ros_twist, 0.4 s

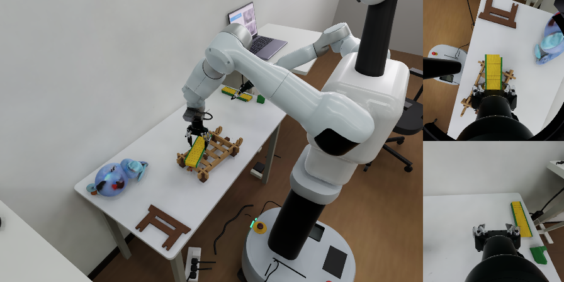R 630 -424 96, 62 -4 -78, -7 -100 -1, 82. L 530 106 136, -1 0 -100, 96 27 -1, 64. Camera -2 800 962, 41 -62 -67, -84 -55 0

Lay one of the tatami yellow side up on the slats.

right_twist: {linear: {x: 0.053, y: -0.140, z: -0.020}, angular: {x: 0.01, y: -0.12, z: 0.00}}
right_gripper: {position: 0.082}
left_twist: {linear: {x: 0.017, y: -0.072, z: -0.001}, angular: {x: 0.00, y: 0.00, z: -0.45}}
left_gripper: {position: 0.024}
